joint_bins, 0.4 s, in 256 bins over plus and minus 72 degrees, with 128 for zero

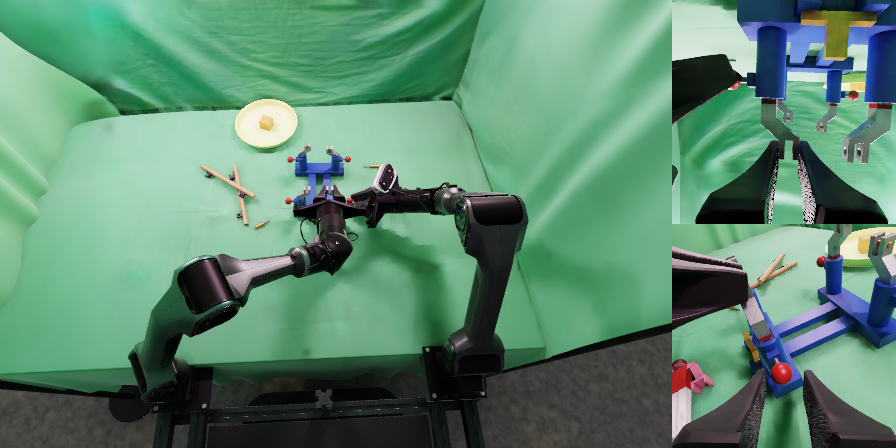R joints -2 122 -60 -89 -61 49, 395 -108 56, 26 87 -42, 90 -38 -23, 30. L joints -61 122 -83 85 53 60, 390 -45 118, 94 -2 -33, 2 100 -1, 16. Camera -89 -36 883, 45 -2 -89, -3 -100 1

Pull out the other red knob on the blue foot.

121 125 130 122 123 129 78 128 128 128 128 128 128 71
